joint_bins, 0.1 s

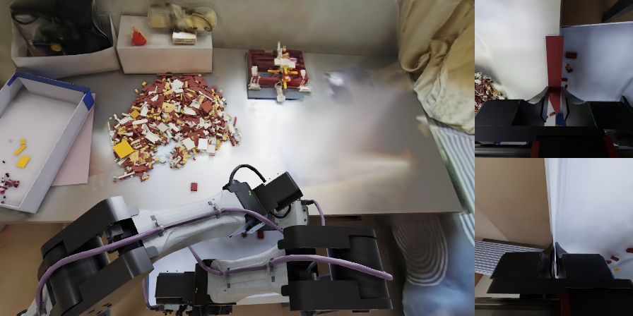R joints 82 117 56 -30 -8 -3, 17 -38 -69, -14 0 -99, 99 -9 -14, 3. L joints -68 124 89 -31 -4 30, 203 -122 17, 22 -36 -91, -96 7 -26, 27. Camera 0 28 726, 45 -18 -88, -15 -98 12

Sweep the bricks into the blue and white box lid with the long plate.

128 128 128 128 128 128 0 132 127 132 122 129 132 0
